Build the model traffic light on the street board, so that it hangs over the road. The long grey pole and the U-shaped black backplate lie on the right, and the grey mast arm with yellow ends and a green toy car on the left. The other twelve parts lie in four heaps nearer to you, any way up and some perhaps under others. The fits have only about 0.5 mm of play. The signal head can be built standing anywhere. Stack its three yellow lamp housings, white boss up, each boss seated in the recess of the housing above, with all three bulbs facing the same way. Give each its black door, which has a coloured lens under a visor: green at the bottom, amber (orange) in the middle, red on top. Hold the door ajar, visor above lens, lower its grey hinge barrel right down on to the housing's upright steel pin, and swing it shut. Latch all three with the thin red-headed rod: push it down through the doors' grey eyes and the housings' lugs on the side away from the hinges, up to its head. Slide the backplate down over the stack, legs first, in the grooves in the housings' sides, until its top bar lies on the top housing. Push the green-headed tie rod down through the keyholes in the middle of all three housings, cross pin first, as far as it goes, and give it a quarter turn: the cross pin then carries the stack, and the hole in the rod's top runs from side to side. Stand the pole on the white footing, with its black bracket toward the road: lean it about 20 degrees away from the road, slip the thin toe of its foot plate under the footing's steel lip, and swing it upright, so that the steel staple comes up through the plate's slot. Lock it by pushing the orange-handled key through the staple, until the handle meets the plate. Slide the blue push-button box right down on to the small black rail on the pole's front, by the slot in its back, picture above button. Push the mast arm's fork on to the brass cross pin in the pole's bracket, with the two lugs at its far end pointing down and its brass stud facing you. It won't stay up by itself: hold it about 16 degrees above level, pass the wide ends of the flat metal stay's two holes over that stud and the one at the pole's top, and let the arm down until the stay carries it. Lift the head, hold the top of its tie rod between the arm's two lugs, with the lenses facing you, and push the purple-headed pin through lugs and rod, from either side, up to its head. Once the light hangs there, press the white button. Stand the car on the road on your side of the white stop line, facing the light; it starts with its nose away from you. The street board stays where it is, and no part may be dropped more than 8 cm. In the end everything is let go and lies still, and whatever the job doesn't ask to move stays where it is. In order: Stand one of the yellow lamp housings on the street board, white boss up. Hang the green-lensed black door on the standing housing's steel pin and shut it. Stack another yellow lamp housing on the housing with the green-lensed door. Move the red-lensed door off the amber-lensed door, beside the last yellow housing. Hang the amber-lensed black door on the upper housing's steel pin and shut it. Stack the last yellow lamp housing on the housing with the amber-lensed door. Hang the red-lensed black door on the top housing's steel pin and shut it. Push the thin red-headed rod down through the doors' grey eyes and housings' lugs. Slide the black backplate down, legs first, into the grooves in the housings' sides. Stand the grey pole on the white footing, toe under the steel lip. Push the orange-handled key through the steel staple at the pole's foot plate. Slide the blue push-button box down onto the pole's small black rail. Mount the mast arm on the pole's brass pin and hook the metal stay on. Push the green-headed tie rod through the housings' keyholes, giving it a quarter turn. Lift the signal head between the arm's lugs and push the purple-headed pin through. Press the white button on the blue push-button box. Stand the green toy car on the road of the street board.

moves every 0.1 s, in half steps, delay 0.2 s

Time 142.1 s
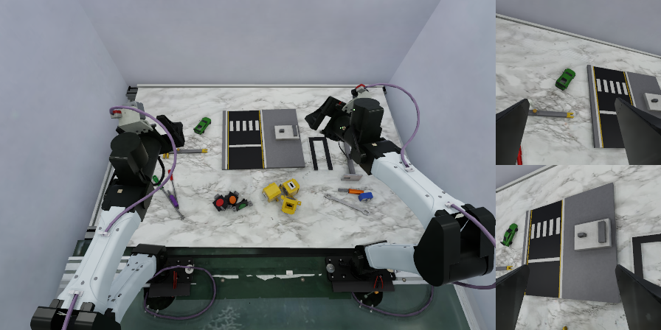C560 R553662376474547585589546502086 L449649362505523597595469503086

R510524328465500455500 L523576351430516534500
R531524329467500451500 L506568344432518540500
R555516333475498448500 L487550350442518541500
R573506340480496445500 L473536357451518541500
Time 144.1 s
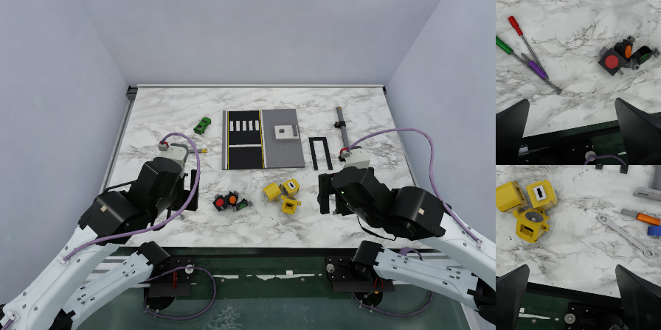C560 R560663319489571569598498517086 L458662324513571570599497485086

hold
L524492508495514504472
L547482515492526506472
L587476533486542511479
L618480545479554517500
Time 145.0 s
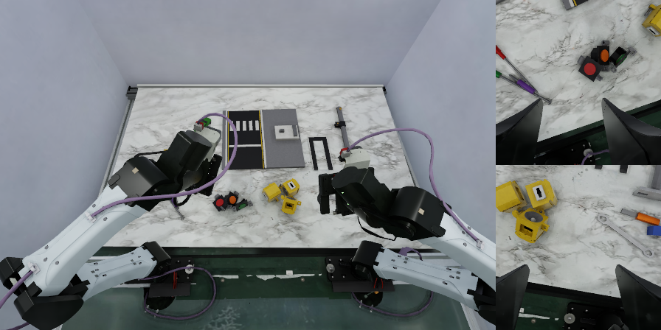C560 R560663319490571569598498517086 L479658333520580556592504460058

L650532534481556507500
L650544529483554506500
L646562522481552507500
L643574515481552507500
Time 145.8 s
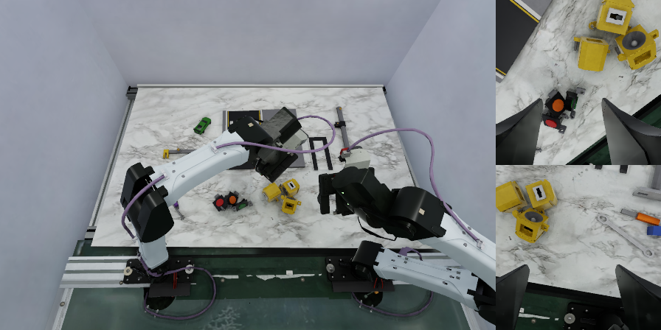C560 R560663319489571569598498517086 L523675343528592528564504423058

L580588495489528501500
L550582498489516501500
L523552498493510499500
L513528498495508498500
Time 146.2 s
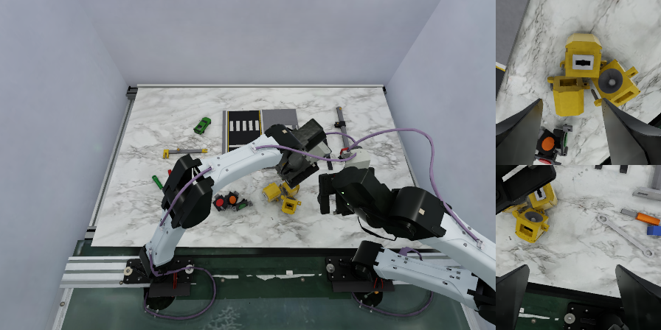C560 R560663319489571569598498517086 L537689343528594520554502416058

L509514496496508495500
L506512495495508498500
L505512493495508498500
L504514494495508498500
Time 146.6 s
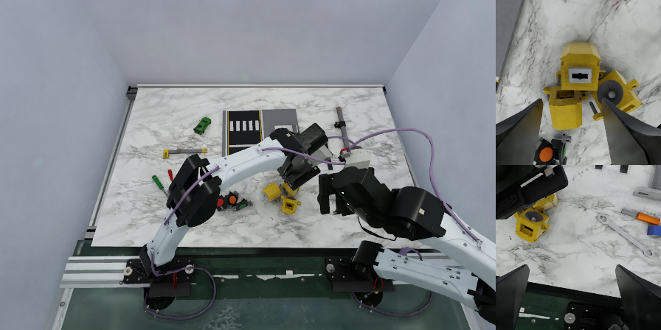C560 R560663319489572569598498517086 L538691344529594520554502416058

L504514494495506498500
L500514496496504500500
L498514496
L494514496
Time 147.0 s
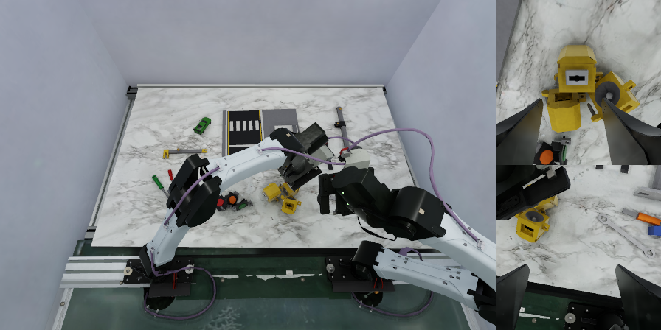C560 R560663319489571569598498517086 L539691344531593518551500414058

L495510498
L495504498
hold
hold
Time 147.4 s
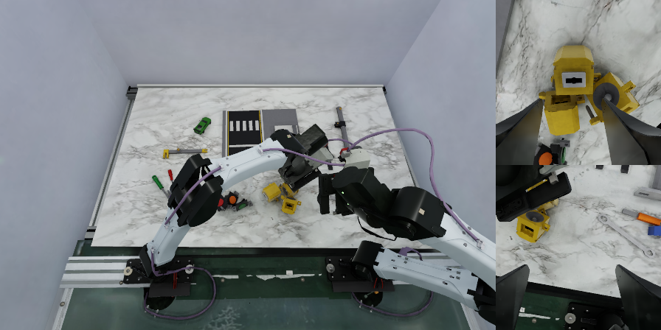C560 R560663319489571569598498517086 L539693343530594516550499414058

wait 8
L508524503
L519550506498498501500
L523566511
L526572512
L520548510
L520518508502496495500
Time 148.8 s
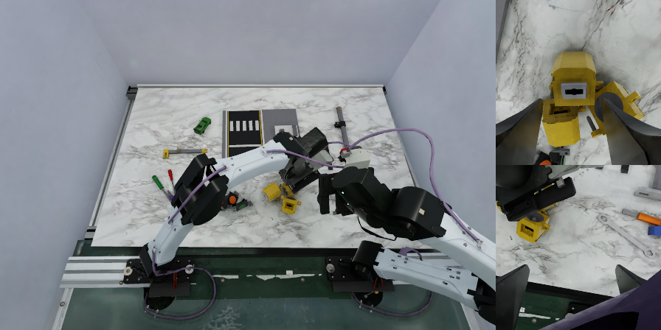C560 R560663319489571569598498517086 L540700344528595515550499414058

L517500507504496494500
L516496506504496494500
L513498505502496495500
L513498505502496495500
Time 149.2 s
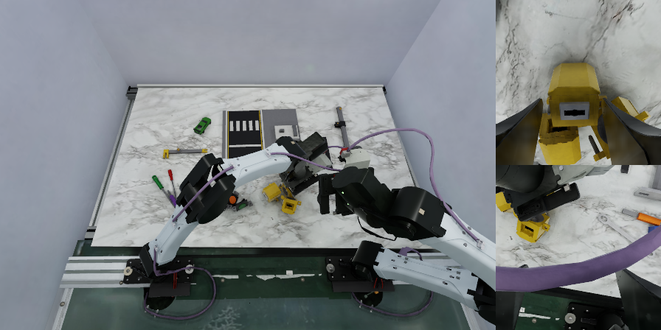C560 R560663319489571569598498517086 L541703344527595515551499414058

L511498504502498495460
L508498503501498497460
L504498500502500499460
L502500499500500500460
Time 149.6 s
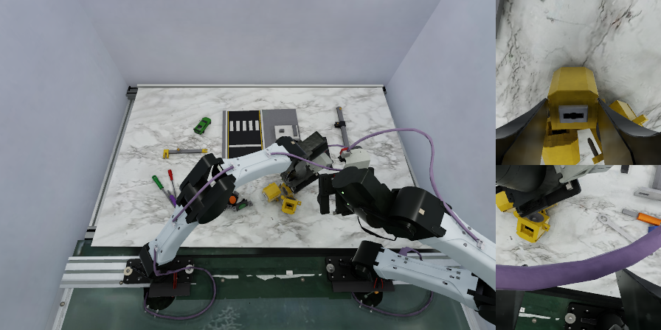C560 R560663319489571569598498517086 L542703345529594516552498414044

L502500499500500500460
L503500501500500500460
L502474499
L502450499
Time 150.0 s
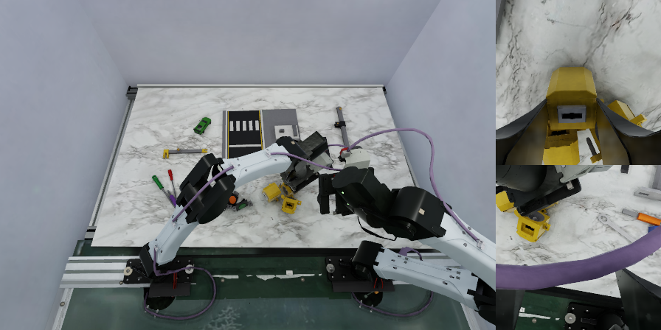C560 R560663319489571569598498517086 L542703345529594516552498415044

L502426499
L500408500
L495430498
L488460493
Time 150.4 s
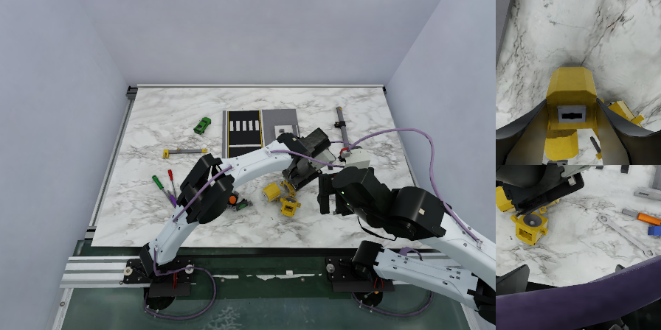C560 R560663319489571569598498517086 L544695346531594517552498415044

L481486489496500506490
L484494490496500506490
L488492495
L491492495
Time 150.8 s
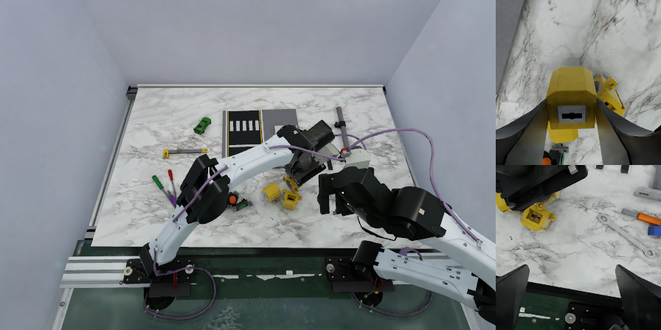C560 R560663319489571569598498517086 L543691345530594517552498415044

L492492497
L497490499
L500490500
L504490503
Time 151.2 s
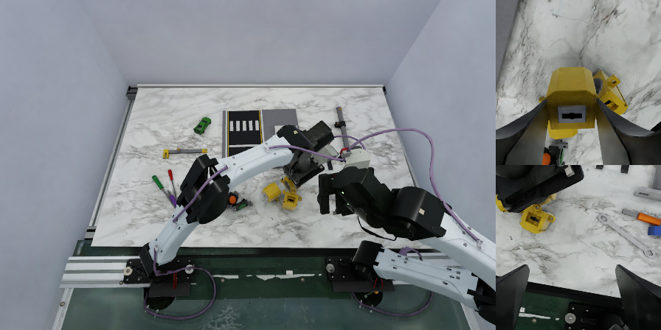C560 R560662319489571569598498517086 L542692344528595515552498415044

L504490503
L504492503
L504492503
L502494504
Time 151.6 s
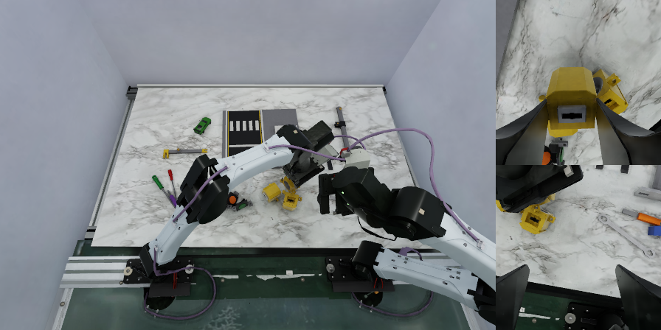C560 R560662319489571569598498517086 L542691344528595515552498415044

L501494502
L501496502
L501496502
hold
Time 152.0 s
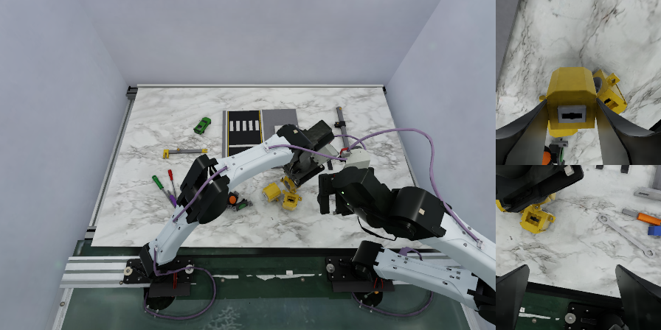C560 R560662319489571569598498517086 L542691345529595515552498415044

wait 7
L482474513500476496490
L465454524499450494490
L439426543499420489490
L415412559498398487490
L396424570497388488490
L390446571493386490490
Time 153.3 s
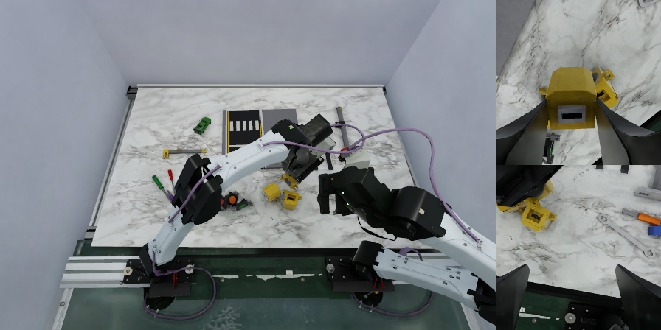C560 R560662319489571569598498517086 L539681349531592524571494430044

L391486564488388495490
L397512559486390498490
L400544560485392501490
L400558564484392503490
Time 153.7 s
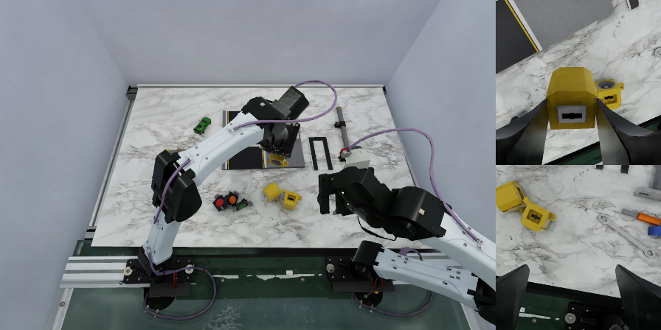C560 R560662319489571569598498517086 L524671361523590537596486475044

L399584567484392508490
L398602570484394512490
L408632562482410518490
L415656555479424521490
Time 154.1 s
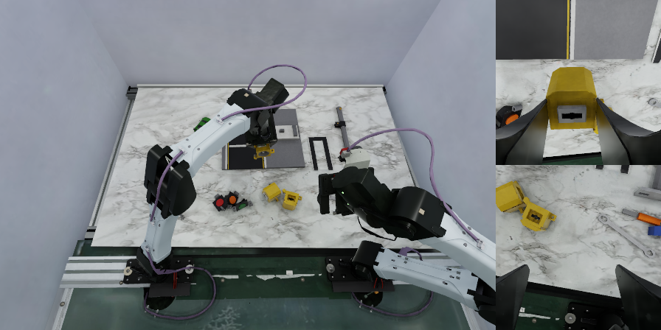C560 R560662319489571569598498517086 L511674372506591541596483524044

L434650525477454522490
L451630504481476520490
L467592496486490516490
L478562495490494512490
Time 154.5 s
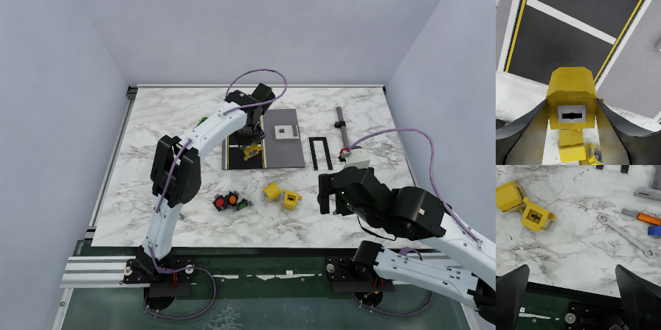C560 R560662319489571569598498517086 L502691377490594532586492550044

L482548500494494510490
L479546499492494511490
L479546497492494511490
L478546495490494512490
